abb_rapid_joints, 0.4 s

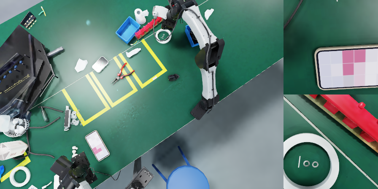R joints -22 135 134 -71 -7 -53, 498 -490 147, 34 -1 -94, 49 -85 19, 70. L joints 8 91 77 -74 -5 -63, 281 365 153, 3 9 -100, 95 -33 0, 97. Camera 240 18 1025, 9 -12 -99, -75 -66 1
T_ROB_R: MoveAbsJ [-21.7,135.1,134.3,-70.6,-6.8,-52.6], vmax, fine, tool0;
T_ROB_R: g_MoveTo 69.8;
T_ROB_L: MoveAbsJ [8.1,91.0,77.3,-74.0,-5.1,-62.8], vmax, fine, tool0;
T_ROB_L: g_MoveTo 96.9;

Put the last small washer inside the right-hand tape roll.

T_ROB_R: MoveAbsJ [-21.7,132.8,133.6,-71.3,-6.5,-52.7], vmax, fine, tool0;
T_ROB_R: g_MoveTo 98.2;
T_ROB_L: g_MoveTo 96.7;
